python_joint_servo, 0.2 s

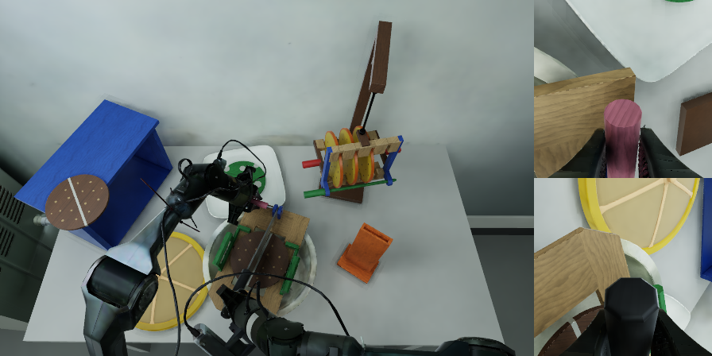R joints 79 87 -62 -40 38 -37, 155 74 197, 48 48 -74, 45 59 67, 20. L joints -23 115 -94 -25 53 -78, 412 37 132, 18 -43 -89, 88 -33 34, 15. Camera -2 -11 944, 51 2 -86, 0 -100 -2
right.servo_j([1.374, 1.515, -1.089, -0.698, 0.669, -0.647])
right.gripper.move(0.020)
left.servo_j([-0.398, 2.000, -1.644, -0.441, 0.925, -1.361])
left.gripper.move(0.015)

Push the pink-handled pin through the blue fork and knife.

right.servo_j([1.372, 1.514, -1.092, -0.694, 0.665, -0.661])
right.gripper.move(0.000)
left.servo_j([-0.424, 2.003, -1.650, -0.429, 0.920, -1.392])
left.gripper.move(0.000)
